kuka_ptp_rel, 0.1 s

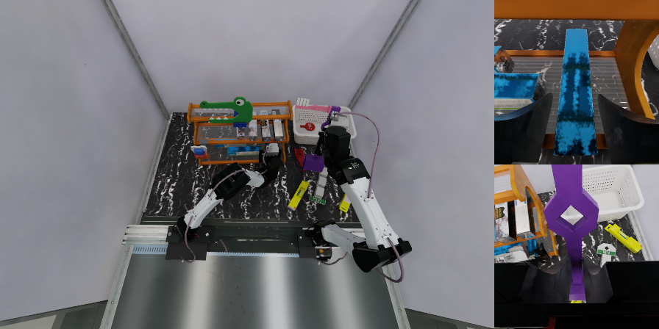R joints 18 62 73 -38 24 13, 320 -264 331, 90 -13 -42, -15 -99 -2, 16. L joints -54 144 86 46 -55 -10, 458 -77 43, 99 5 -11, 5 -100 1, 67. Camera -152 17 975, 49 2 -87, 3 -100 -1

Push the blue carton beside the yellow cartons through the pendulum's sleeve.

R: GRIP(0.0)
L: GRIP(58.5)
